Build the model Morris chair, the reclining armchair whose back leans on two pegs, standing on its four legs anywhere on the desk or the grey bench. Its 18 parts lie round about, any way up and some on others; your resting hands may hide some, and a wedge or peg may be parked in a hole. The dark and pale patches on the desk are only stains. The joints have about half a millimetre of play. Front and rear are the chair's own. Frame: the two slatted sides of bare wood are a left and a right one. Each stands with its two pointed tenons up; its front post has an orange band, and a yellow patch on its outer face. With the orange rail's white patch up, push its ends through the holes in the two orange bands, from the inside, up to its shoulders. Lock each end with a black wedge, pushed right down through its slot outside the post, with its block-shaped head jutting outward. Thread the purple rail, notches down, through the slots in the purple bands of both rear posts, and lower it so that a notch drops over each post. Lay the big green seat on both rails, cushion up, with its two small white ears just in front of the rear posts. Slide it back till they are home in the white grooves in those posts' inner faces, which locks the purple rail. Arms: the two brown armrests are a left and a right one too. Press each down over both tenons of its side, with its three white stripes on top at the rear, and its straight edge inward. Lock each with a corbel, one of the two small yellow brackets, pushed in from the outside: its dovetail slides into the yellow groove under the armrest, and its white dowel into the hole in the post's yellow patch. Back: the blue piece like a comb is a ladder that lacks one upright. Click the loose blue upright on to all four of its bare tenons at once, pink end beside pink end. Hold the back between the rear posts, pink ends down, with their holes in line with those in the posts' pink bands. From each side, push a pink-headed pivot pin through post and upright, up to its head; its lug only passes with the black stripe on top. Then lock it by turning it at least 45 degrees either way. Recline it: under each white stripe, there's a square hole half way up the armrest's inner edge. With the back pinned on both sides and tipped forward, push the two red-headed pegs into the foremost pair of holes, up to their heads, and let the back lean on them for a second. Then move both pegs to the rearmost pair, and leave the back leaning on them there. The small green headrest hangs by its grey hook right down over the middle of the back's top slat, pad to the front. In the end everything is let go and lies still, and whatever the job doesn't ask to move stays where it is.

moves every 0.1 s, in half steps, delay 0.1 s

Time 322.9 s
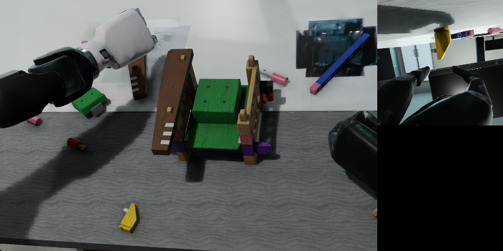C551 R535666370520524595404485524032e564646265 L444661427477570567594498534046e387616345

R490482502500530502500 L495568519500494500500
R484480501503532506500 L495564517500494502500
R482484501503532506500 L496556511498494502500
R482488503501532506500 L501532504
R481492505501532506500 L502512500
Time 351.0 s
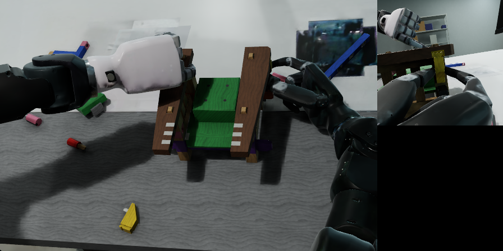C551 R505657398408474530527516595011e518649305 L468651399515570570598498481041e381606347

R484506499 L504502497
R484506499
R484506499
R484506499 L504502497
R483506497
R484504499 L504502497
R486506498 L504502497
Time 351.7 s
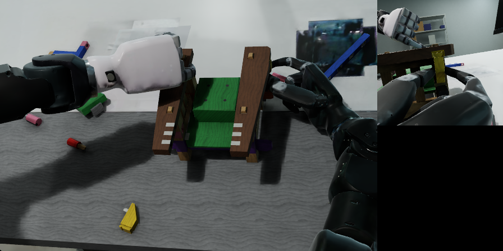C551 R504657398408474531528516595011e517650305 L468651399515570570598498481041e381606347

R486504498 L504502497
R494502499 L504502497
R500500500500500500493 L504502497
R498500500500500500522 L504502497
R498500500500500500522 L504502497
R498502500500500500512 L504502497
L504502497
L504502497
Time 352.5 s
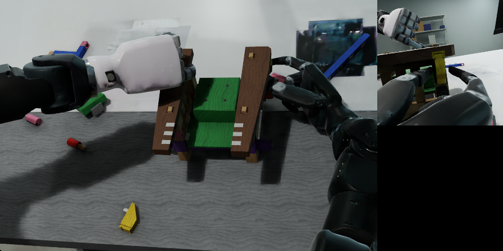C551 R504657398408474531528516595022e517650305 L468651399515570570598498481041e381606347

hold
L504502497
R519502493 L504502497
R538502487 L504502497
R546502482497500496500 L504502497
R547502478496500490500
R544492472496500489507 L504502497
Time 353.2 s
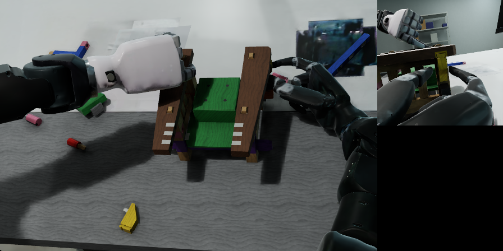C551 R508656396407476529526515595022e520650304 L468651399515570570598498481041e381606347

R544486470496500489507
R550476463497500482505 L504502497
R556472458496500476500 L504502497
R560470459497498468500
R558474462494498465500 L504502497
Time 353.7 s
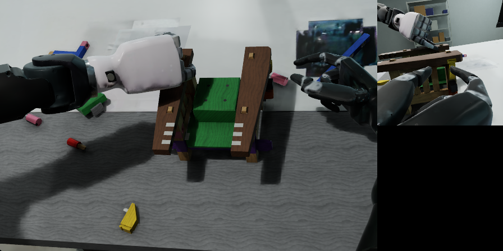C551 R518650389404490528526514595026e526653298 L468651399515570570598498481041e381606347

R545484480496498462500
R530494497497496460500 L504502497
R517506507494496463500 L504502497
R512506512496496464500 L504502497
R511504514496496462500
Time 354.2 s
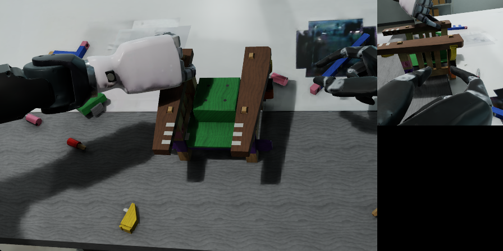C551 R525649386406523524527510596026e536651297 L468651399515570570598498481041e381606347

R509506517496496462500 L504502497
R509502517496496464500
R509504515496496464500
R509506515496496462500
R506506513494496463500 L504502497
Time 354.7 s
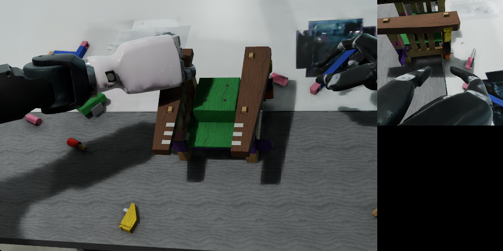C551 R525652390418554518525506597026e540646301 L468651399515570570598498481041e381606347

R505508515494496465500 L504502497
R505510517494496465500 L504502497
R489522530496496464500e475482535 L504502497
R473532543496494464500e456482542 L504502497
R461518531497492484500
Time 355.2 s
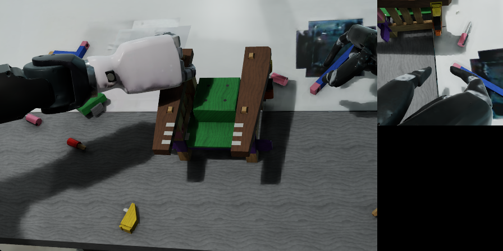C551 R527658395441580513525503597026e541641306 L468651399515570570598498481041e381606347

R457518534500494490500 L504502497
R467532542499498484500
R463538543497498482500
R466520524499496492500e458488526
R471512521499496494500e459490521 L504502497
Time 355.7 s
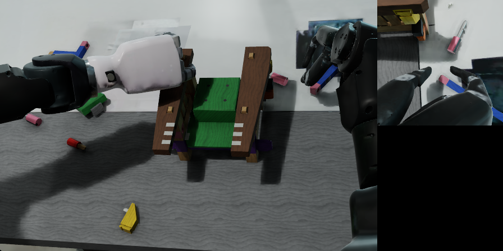C551 R519666404453588510522501598026e532637314 L468651399515570570598498481041e381606347

R473518523497498496500 L504502497
R474518525499498494500 L504502497
R477512520499498494500 L504502497
R486506513
R488504510 L504502497
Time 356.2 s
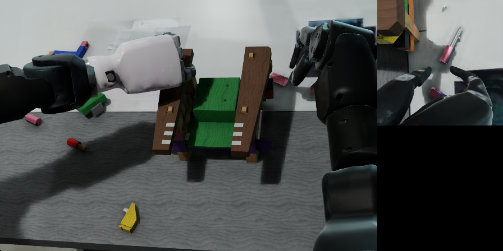C551 R514670408457590508521501598026e526634318 L468651399515570570598498481041e381606347

R492506512501500496500 L504502497
R490508512 L504502497
R488508510499498496500
R490508510
R490506510e480488512 L504502497
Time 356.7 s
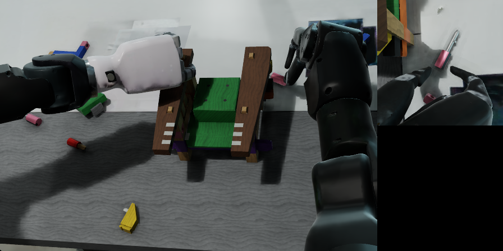C551 R513672411460591507520501598026e523632321 L468651399515570570598498481041e381606347

R493502505e483494507
R489498504
R496498503
L504502497
L504502497
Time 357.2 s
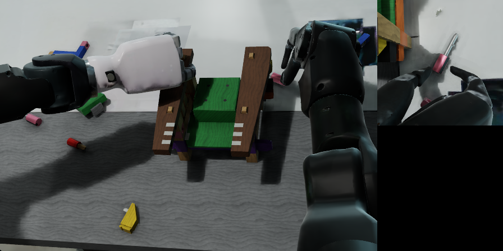C551 R511673411461592507519501598026e521630322 L468651399515570570598498481041e381606347

L504502497
L504502497
L504502497
R496504501500500498500 L504502497
R492510501 L504502497
R492508499
R492508499 L504502497
R492508499500498498500 L504502497
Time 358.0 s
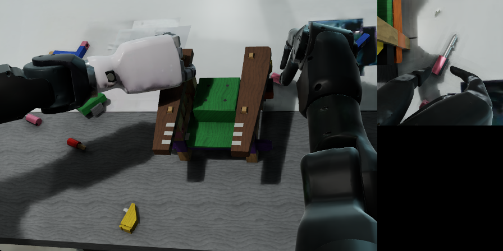C551 R511674412461592507520501598027e520630322 L468651399515570570598498481041e381606347

R492510499 L504502497
R492510501
R494510501
R494510499 L504502497
R494506499 L504502497
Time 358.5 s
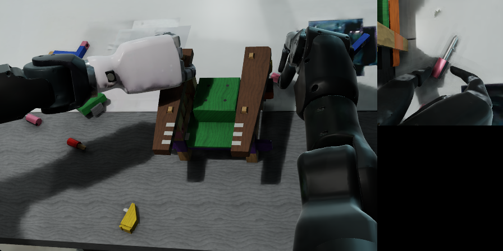C551 R510676412462592507520500598027e519630323 L468651399515570570598498481041e381606347

R494506499
R496506501 L504502497
R498506498
R498504498500500502500 L504502497
R498504498 L504502497
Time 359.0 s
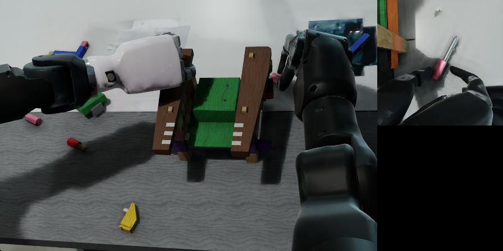C551 R509677412462592507519500598027e519629323 L468651399515570570598498481041e381606347

R498506498
R498506498
R498508498 L504502497
R496508499 L504502497
R498508498 L504502497
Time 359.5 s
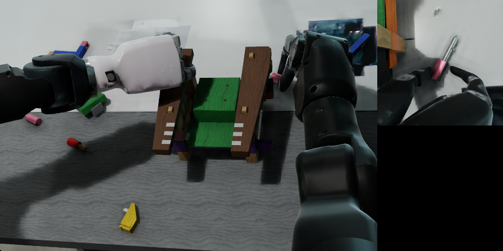C551 R509678412462592508519500598027e519629323 L468651399515570570598498481041e381606347

R500500500
R500500500 L504502497
L504502497
L504502497
hold
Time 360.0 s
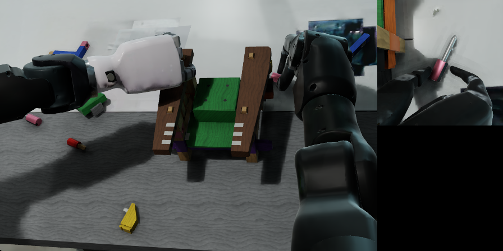C551 R509678413462592508519500598027e519629323 L468651399515570570598498481041e381606347

R501506494 L504502497
R500510490496502501500 L504502497
R501508492498502500470 L504502497
R501508494498502500470
R499508496498500500488
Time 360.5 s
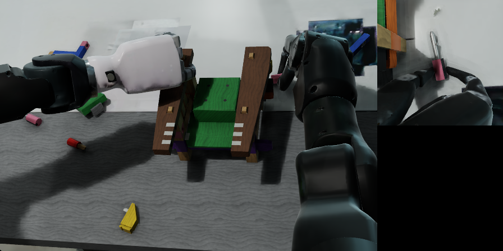C551 R510678412462592508519500598016e519629323 L468651399515570570598498481041e381606347

R499506496498500500488
R500504498498502500488 L504502497
R500504498 L504502497
R500504498
L504502497
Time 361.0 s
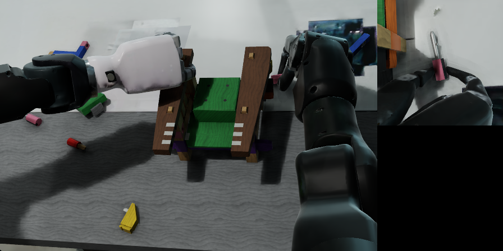C551 R510678412462592508520500598016e519629323 L468651399515570570598498481041e381606347

L504502497
L504502497
L504502497
L504502497
L504502497
R518486499
R536472498
R560462496504500499490
R580458494508502499490
R562470495508502499490
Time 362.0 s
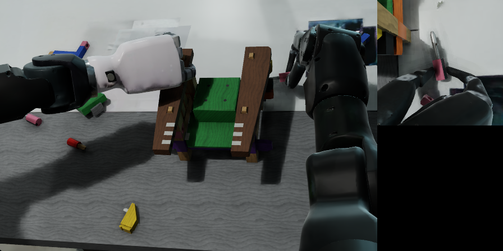C551 R515674411462592506519502598016e523631321 L468651399515570570598498481041e381606347

R558482484510502498490 L504502497
R562484469514500498490 L504502497
R555492468512500498490
R560496457516504497490 L504502497
R554490446524502498490
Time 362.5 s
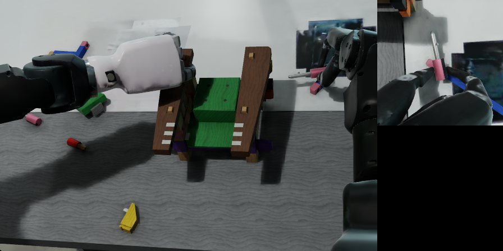C551 R528670405462592515521493598016e531638313 L468651399515570570598498481041e381606347

R549492445522502496490 L504502497
R529498434526504496490 L504502497
R504488428536504496490
R497496446524502498490 L504502497
R490504441520500499490 L504502497
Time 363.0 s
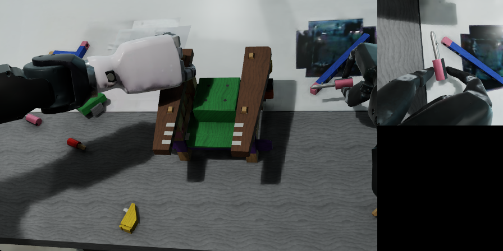C551 R535666392466586537524470592016e534653294 L468651399515570570598498481041e381606347

R491488435532502497490 L504502497
R494490450524502498490e473538436 L504502497
R488502443520502499490e466534431 L504502497
R481486436532502497490 L504502497
R485490450522502496490
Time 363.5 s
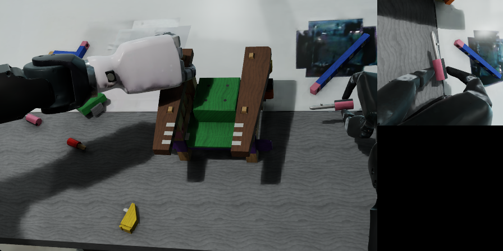C551 R532663380468576556525449583016e528662278 L468651399515570570598498481041e381606347

R470506456514502498490
R452492466520500497490 L504502497
R440488468520498499490 L504502497
R460498478510498500490
R467496485508498499490
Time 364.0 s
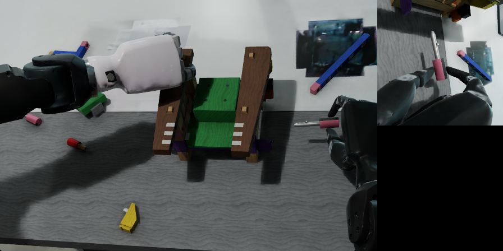C551 R524662371470567568526437573016e519667265 L468651399515570570598498481041e381606347

R466490492510500496490e487504482
R462488492510498498490e487502484
R470492491506498499490 L504502497
R483492495 L504502497
R483490497506500499490 L504502497
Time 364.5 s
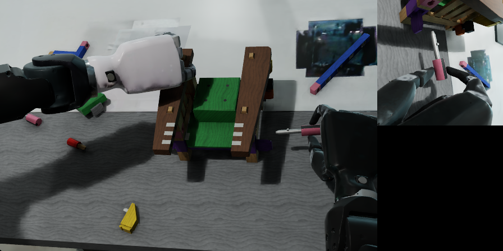C551 R518662369470564571526434571016e514668261 L468651399515570570598498481041e381606347

R486488498506500499490
R483490497506500499490 L504502497
R483490497506500497490 L504502497
R483490497
R487490498 L504502497
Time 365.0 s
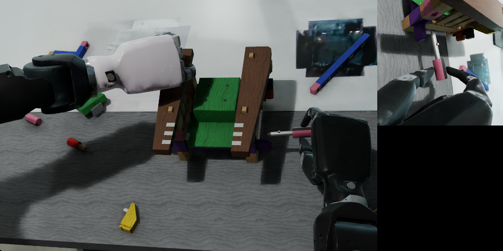C551 R514662368471563572526432569016e511668260 L468651399515570570598498481041e381606347

R494490499 L504502497
R498490500e510500496
R498490500e512500498
R498490500
R502494500 L504502497
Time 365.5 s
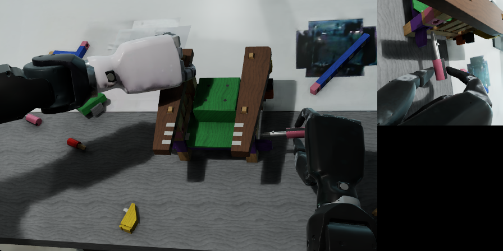C551 R512661368471562573526432568016e511668260 L468651399515570570598498481041e381606347

R502496500 L504502497
L504502497
L504502497
hold
hold
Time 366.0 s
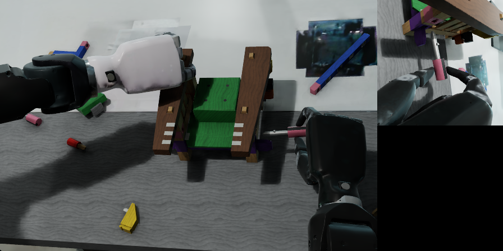C551 R513661368472562573525431568016e511668259 L468651399515570570598498481041e381606347

R496502501505504505490
R492506499506506509490
R487512498504504511490 L504502497
R486508498506504513490
R488506500504502510490
R490506500
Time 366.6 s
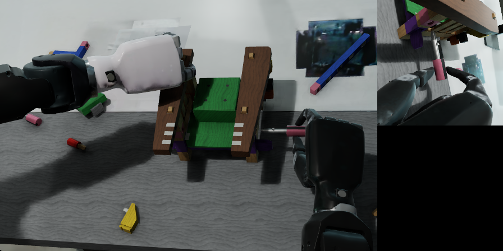C551 R512661368472556578532429562016e508668258 L468651399515570570598498481041e381606347

R494502499 L504502497
R496500499
R496500499 L504502497
hold
L504502497
hold
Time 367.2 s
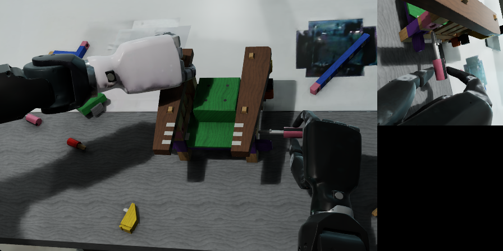C551 R511661368471555578533429563016e507668258 L468651399515570570598498481041e381606347

L504502497
L504502497
R496496503500500498490
R495492505498502498490 L504502497
R493492505
R493494505 L504502497
R493496505e513500502 L504502497
R493498505e516500501
R490498504
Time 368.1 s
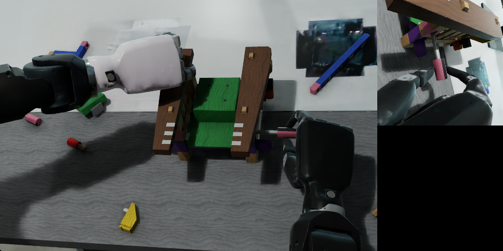C551 R509661368471556577534431564016e506668258 L468651399515570570598498481041e381606347

R490498504 L504502497
R493498505 L504502497
R497496505
R498496502 L504502497
R498496502
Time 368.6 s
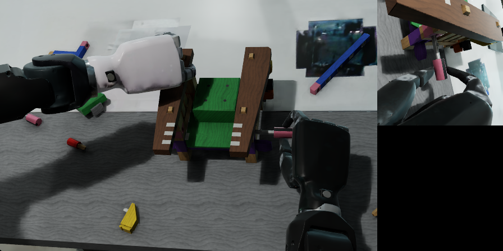C551 R508661368471556577534431564016e507668258 L468651399515570570598498481041e381606347

R498496502
R500496502
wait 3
R498498500
R494496499502502498490
R491496497
R489496498502500498490 L504502497
R490498500e508500499 L502502500
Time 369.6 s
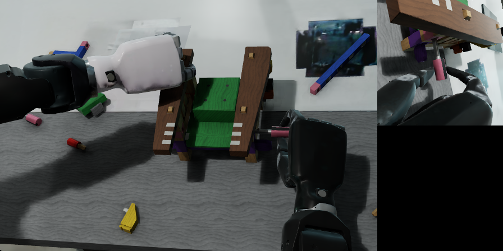C551 R507661368472557577532430563016e506668259 L468651399515570570598498481041e381606347

R488500500e508500499
R488500500 L504502497
R492500501 L504502497
R496498501
L504502497
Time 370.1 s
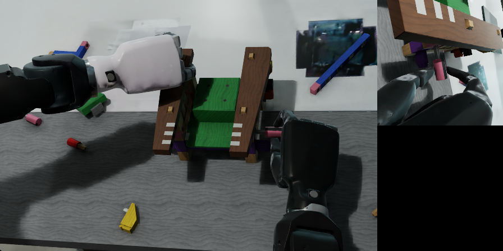C551 R504661369473557578532429563016e506668259 L468651399515570570598498480041e381606347

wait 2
L504502497
L504502497
hold
L504502497
L502500500
R500500500 L500498500
R500500500500500500521 L500498500500500500523
R500500500500500500521 L500500500500500500523
R500500500500500500512 L500500500500500500517
L503488508504498497505
L506480511503498495500
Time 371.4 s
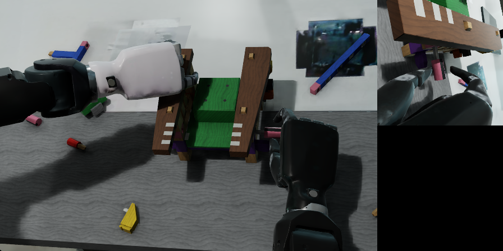C551 R504660369473556578532429563027e506668259 L467653398514572568598500480053e381606347

L503484508
L501488508
R506486479499498496500 L497478496
R513472455499496492500 L492464487504498497500
R510466450499492480509 L483458485504494497500
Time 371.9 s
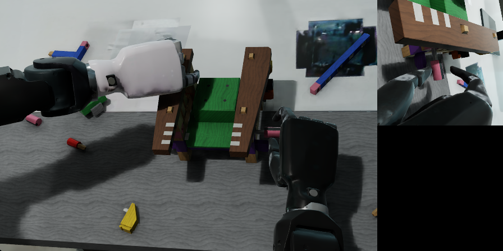C551 R504658367472556578531428563027e507668258 L468651397515571568598499480053e380606347

R502472455497488468509 L474462490502490500500
R493462457500484465506 L467470498500486500477
R490454453502482465500 L462476502500484500477
R490452451505484469500 L456482505500482500491
R489448449507486472500 L454486506500480500500
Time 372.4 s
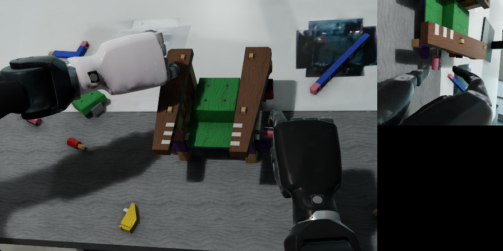C551 R502647356478562575505424564033e516668252 L461644395508571570599499490035e374602345

R490454453506488477500 L460490505500482500500
R486456454508486474500 L448502505500478500500
R482454452507484468500 L432510508500470500500
R488470467505490479500 L450512504500478500500
R491498485498492478500 L452518502500480500500
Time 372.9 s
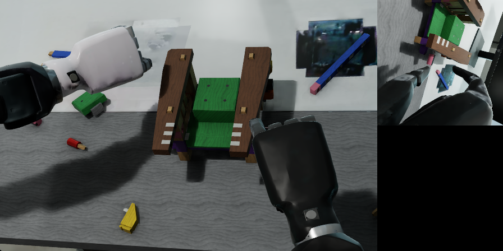C551 R498636345482562576481422559033e525667250 L449643397494571571599499510035e368602342

R488522492491490471500 L440522506502472500500
R491518495494492479500 L450524503500478502500
R484514499496490478500 L448528503498478502500e480538477
R472520501493486471500 L438526507500474500500e479548473
R476512502496490478500e532490535 L450528503498478498500
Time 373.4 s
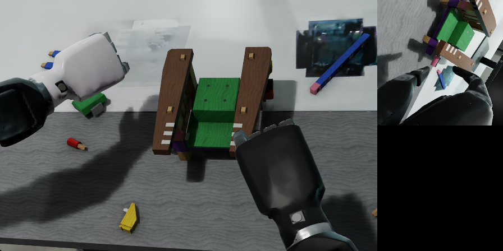C551 R494640343489569571461431561033e529666253 L437646399480569569595498530035e364607338

R466502504499488480500e530490544 L447532501498478500500
R454506502498484474500 L438528507500472502500
R458498503501486480500 L448524505498476502500e490542475
R447492501503484481500e509490553 L446524505498476500500e489550469
R433492497504480477500e508486568 L436532505500472498500
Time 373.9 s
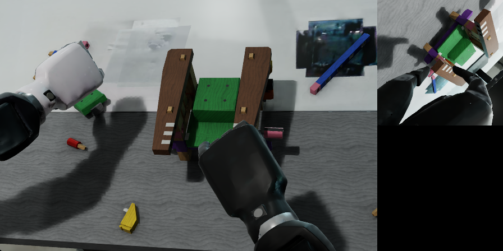C551 R485643343495573568443442558033e532664263 L423651401466569563587499549035e361615334

R445490499505482483500 L449532501498478500500
R447488497507484485500 L455534500498480500500
R438492492507484481500 L454530504500476500500e503550473
R429492490505482483500e487484565 L454534504498476500500e505558469
R432506495503486481500e487482567 L455550498496478499500
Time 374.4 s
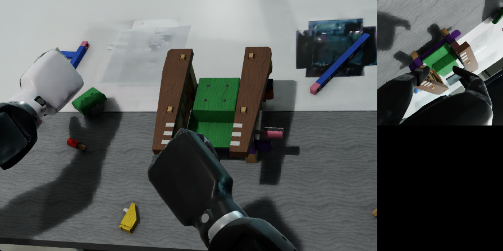C551 R470642341496571570426451546033e530663275 L411657402454569556575498566035e360623328

R433522501502486475500 L451558498498478500500
R437528501500488478500 L451556500498478500500
R443538502499494480500 L462548500498482500500e515554469
R450552503494498479500e469492532 L470540501500486500500e519556466
R451560500492498477500e471490533 L475546496498486498500
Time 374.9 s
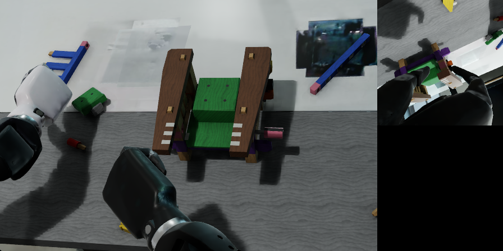C551 R456650341504572570415466540033e523661284 L400667403445569547563498577035e362633323

R456556503494500477500 L477544496498488500500
R458558501494502479500 L480534499498492500500
R457556499493500483500 L482526501500492500500e516534477
R471536497494500489500 L488514500e516534477
R479530497496502490500 L497514494
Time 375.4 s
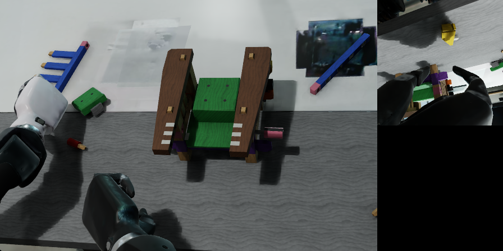C551 R446664341517574565411484542033e515660288 L395674404441569542557498582035e365640319

R479532497498502488500e477498508 L499508496
R477534496496502489500e477496508
R482524499498502490500 Le508516488
R488510500 Le510518486
R490510500499500496500 L499506496
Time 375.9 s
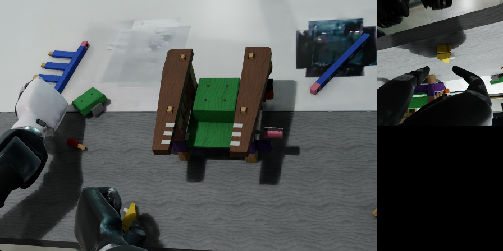C551 R442671340524573564410493543033e510660289 L395675403441569542556498583035e367643317

R492512499499502496500 L500504498
R492512499499502494500
R489512498
R490514500499500496500
R492514499499502494500
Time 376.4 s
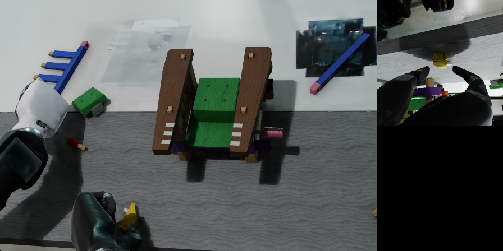C551 R440674340528573563410497543033e508660289 L395676403441570541556498583035e367645316

R494508499 Le507510493
R495502497 Le505510493
hold
hold
hold
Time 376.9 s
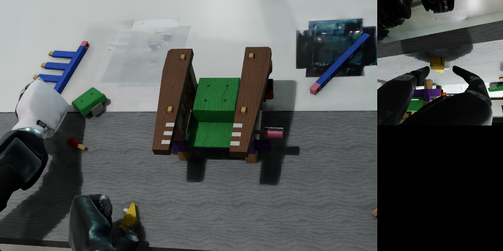C551 R439675340529572563410498544033e506660289 L395676403441570541556498583035e368646315

hold
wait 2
R506506509 L494504503
R513512516 L489508504
R515514518 L484510503
R515510514 L488508502
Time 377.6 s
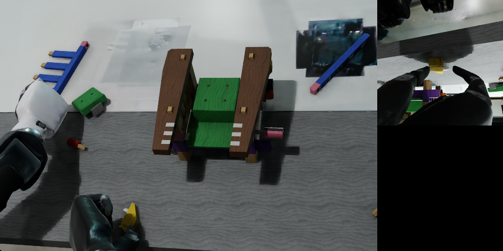C551 R439676341529572563410498543033e506660289 L395677404442570542557498582034e368646315

R510508512 L490508502
R508510513 L489508504
R508510513 L489508504
R507510507498500500488 L489508504
R505508503498500500488 L489508504498498498500
